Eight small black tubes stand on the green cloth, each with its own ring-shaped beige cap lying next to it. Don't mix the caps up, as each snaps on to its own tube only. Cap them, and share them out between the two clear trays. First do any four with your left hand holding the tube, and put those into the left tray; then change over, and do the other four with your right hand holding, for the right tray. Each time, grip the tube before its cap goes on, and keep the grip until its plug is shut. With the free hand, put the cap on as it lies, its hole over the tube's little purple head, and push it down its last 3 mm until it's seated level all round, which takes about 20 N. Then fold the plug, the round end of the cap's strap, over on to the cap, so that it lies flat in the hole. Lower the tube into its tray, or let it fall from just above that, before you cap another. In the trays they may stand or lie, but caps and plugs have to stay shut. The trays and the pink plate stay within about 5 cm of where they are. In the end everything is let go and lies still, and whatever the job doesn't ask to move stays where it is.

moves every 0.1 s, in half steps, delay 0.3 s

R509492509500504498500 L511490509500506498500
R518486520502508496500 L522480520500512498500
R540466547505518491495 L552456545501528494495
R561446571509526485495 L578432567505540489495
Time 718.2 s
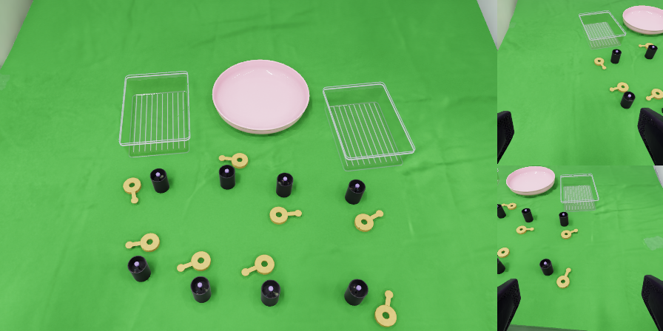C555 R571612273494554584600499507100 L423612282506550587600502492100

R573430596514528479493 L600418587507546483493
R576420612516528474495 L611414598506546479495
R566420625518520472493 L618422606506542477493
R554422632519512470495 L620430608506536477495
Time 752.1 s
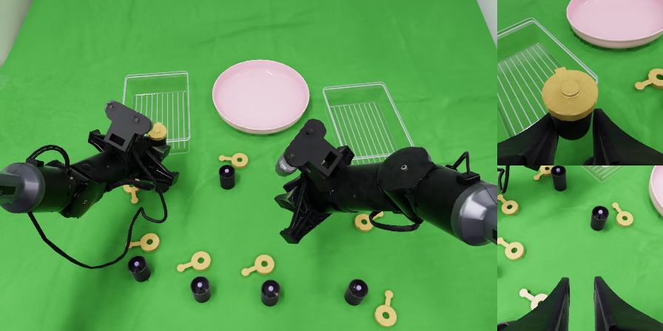C555 R517641337446573541559498581020 L460654371531556577590510457026

R581536531494564505506 L500508608482486498490
R587538526494564505500 L514516607482494502490
R592540520496564502506 L519518601484500501490
R596538513496566502500 L522520592484502501490
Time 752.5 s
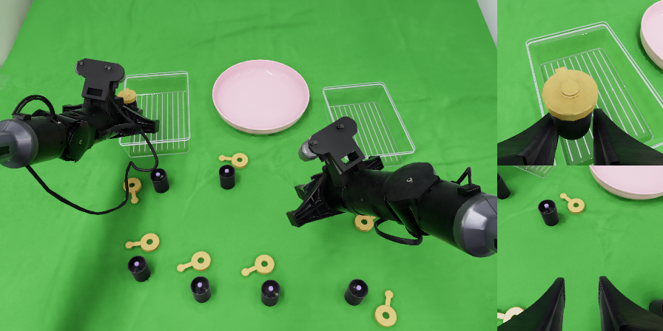C555 R527645343460573556583502556028 L448651388515563576598501480026

R601538507498564500506 L519530575486502501490
R602536501498564498500 L518538561486502501490
R606534494500564498506 L512554543490502501490
R609532486500564496500 L509564529492500501490
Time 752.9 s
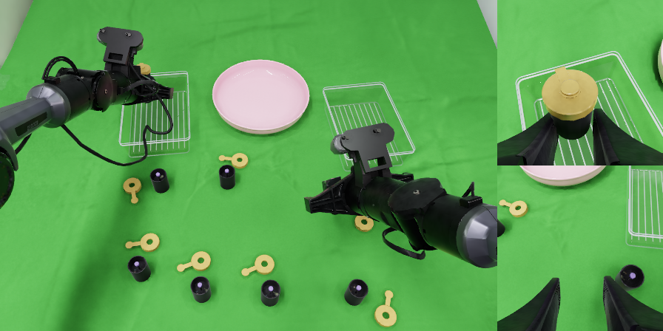C555 R539648346477573565596505529034 L451653405514567573598501480026

R612530478502564496506 L508556517494500499490
R612528472501562492500 L505542510
R602524469501556492505 L502518504
R591520468501550492500 L502504502
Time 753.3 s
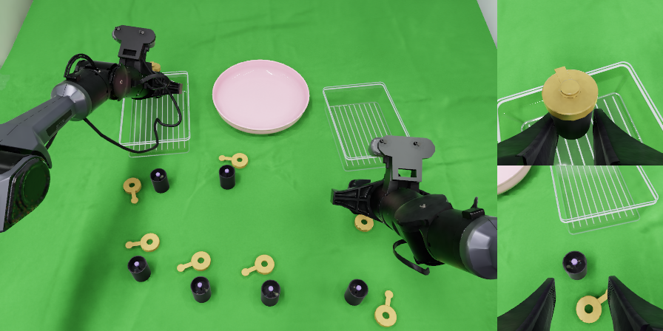C555 R555652345500572569600505495042 L453660415514570570598501480027

R568516474501538492500 L502496500498500500515
R552514477501528492500 L504496498498500500515
R533512485499516494500 L502500496498500500510
R521512488497508494500
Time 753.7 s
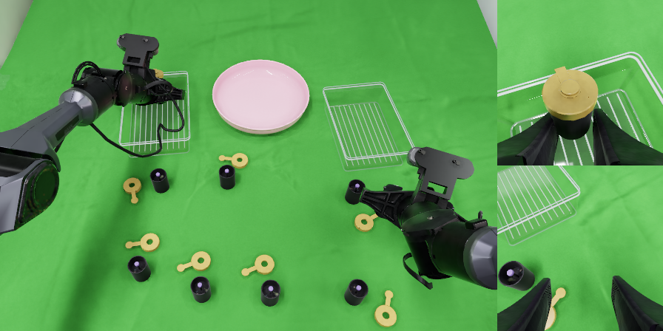C555 R571654341524570567593504463049 L454666416514571569598500480028

R513512491496504496500
R511512493496504496500
R511512493495504494500
R511512493498504496500
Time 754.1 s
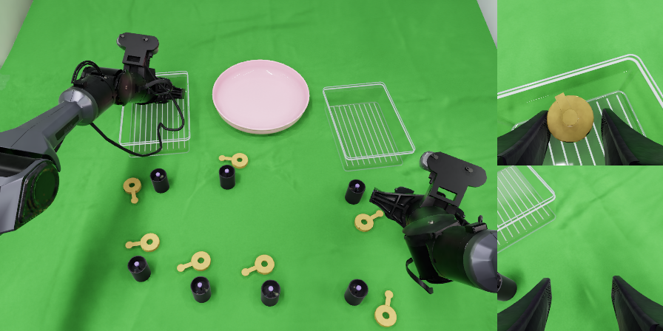C555 R575654340530569566589503455049 L454666416514571569598500480040

R510508495
R506506497
hold
hold
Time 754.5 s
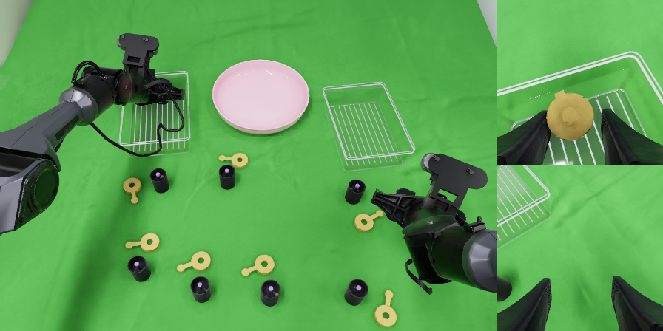C555 R576655339532570564589502454049 L454666416514571569598500480040

hold
hold
hold
hold
